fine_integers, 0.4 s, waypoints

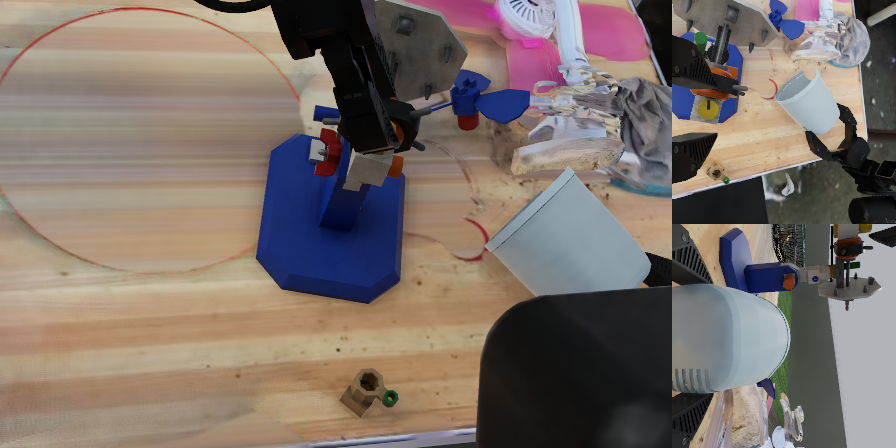R 379 -313 50, 79 61 -7, 61 -79 -3, 95. L 420 -26 284, -5 -46 -88, -99 13 -2, 43. Camera 4 201 850, 48 -26 -84, -16 -96 21
37936,-31328,4964,-19155,-6214,-17568,9507,41974,-2554,28395,18100,-20699,4661,4272

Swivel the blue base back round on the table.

37937,-31328,4953,-19154,-6216,-17577,8436,45636,4932,28210,17311,-20410,5600,4894
